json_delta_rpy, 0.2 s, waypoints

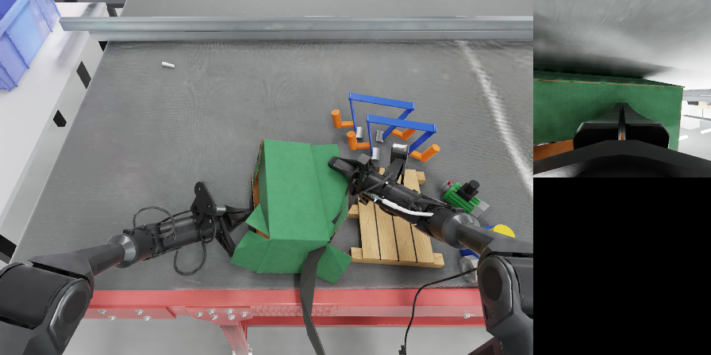R 427 -200 147, 74 65 -16, 0 24 97, 3. L 378 2 60, 37 -86 -35, 92 40 -1, 0. Camera 0 -9 746, 57 -5 -82, -10 -99 -1

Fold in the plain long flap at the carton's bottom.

{"right": {"position": {"x": -0.9, "y": 1.1, "z": -0.2}, "rotation": {"roll": 0.1, "pitch": 0.3, "yaw": 0.5}, "grip": 0.00}, "left": {"position": {"x": -3.0, "y": 8.1, "z": 21.9}, "rotation": {"roll": -2.1, "pitch": -1.9, "yaw": -1.8}}}
